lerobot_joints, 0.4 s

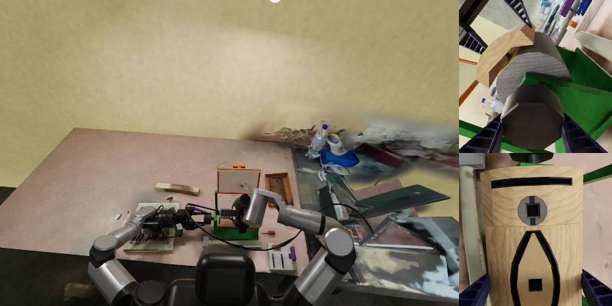R joints 49 -149 -90 -114 -110 68 -107, 385 -75 163, 31 25 -92, 95 0 32, 84. L joints 113 149 98 -81 17 -64 98, 405 72 105, 0 -100 1, -45 -1 -89, 54. Camera -91 -22 1077, 70 -1 -71, 2 -100 3
{"right_j1.pos": 49.1, "right_j2.pos": -149.5, "right_j3.pos": -90.3, "right_j4.pos": -114.5, "right_j5.pos": -109.7, "right_j6.pos": 67.7, "right_j7.pos": -107.2, "right_grip.pos": 81, "left_j1.pos": 113.2, "left_j2.pos": 149.4, "left_j3.pos": 98.0, "left_j4.pos": -81.5, "left_j5.pos": 17.3, "left_j6.pos": -64.0, "left_j7.pos": 97.9, "left_grip.pos": 53}

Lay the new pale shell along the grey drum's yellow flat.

{"right_j1.pos": 49.5, "right_j2.pos": -149.5, "right_j3.pos": -90.1, "right_j4.pos": -114.7, "right_j5.pos": -109.2, "right_j6.pos": 67.3, "right_j7.pos": -107.0, "right_grip.pos": 66, "left_j1.pos": 113.2, "left_j2.pos": 149.4, "left_j3.pos": 98.0, "left_j4.pos": -81.5, "left_j5.pos": 17.3, "left_j6.pos": -64.0, "left_j7.pos": 97.9, "left_grip.pos": 29}
